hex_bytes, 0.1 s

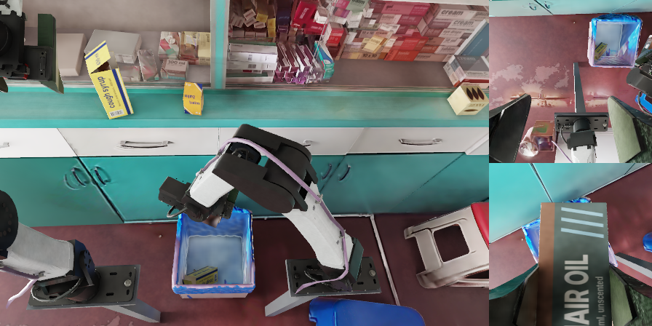R -2 810 365, 29 70 66, 92 -2 -38, 64. L -324 392 373, -1 88 48, 100 -1 3, 87. Camera 1611, 8 85 52, 100 -9 0

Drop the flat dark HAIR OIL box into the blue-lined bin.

7117C28DD83C7E17C1520800800800800800800000
